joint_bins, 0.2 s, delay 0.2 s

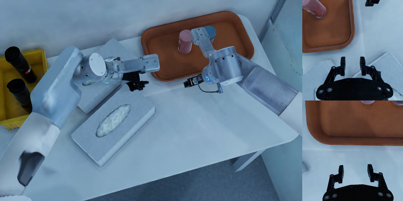R joints 66 44 -68 -84 128 53 -59, 538 -220 85, 33 9 -94, 8 -99 -7, 50. L joints -83 15 89 -55 -32 17 -51, 576 -51 123, 18 -60 -78, -97 4 -26, 29. Camera 97 38 1049, 39 -9 -92, -24 -97 0

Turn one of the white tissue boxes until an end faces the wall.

125 128 128 115 131 118 124 149 123 132 132 129 134 111 117 83
